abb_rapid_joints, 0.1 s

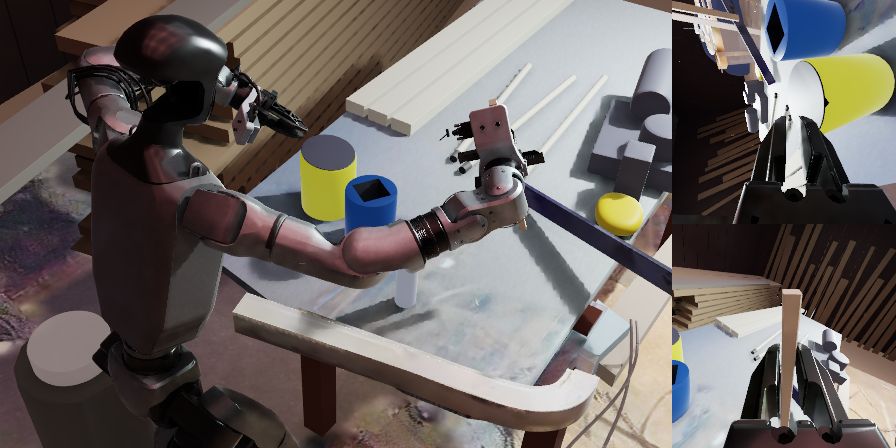R joints -62 -71 9 46 51 -2 68, 399 -271 303, 76 65 -2, 62 -72 31, 11. L joints -89 91 -82 -15 0 -23 -15, 316 85 163, 51 -71 -49, -26 41 -87, 10. Camera -428 -830 957, 51 56 -65, 74 -67 0
T_ROB_R: MoveAbsJ [-62.3,-71.3,9.1,45.8,50.5,-1.9,67.7], vmax, fine, tool0;
T_ROB_R: g_MoveTo 10.9;
T_ROB_L: MoveAbsJ [-89.0,90.6,-81.5,-14.5,0.3,-22.8,-15.4], vmax, fine, tool0;
T_ROB_L: g_MoveTo 10.3;

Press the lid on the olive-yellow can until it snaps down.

T_ROB_R: g_MoveTo 0.0;
T_ROB_L: MoveAbsJ [-94.7,84.5,-80.3,-10.5,-5.4,-20.3,-29.6], vmax, fine, tool0;
T_ROB_L: g_MoveTo 11.0;
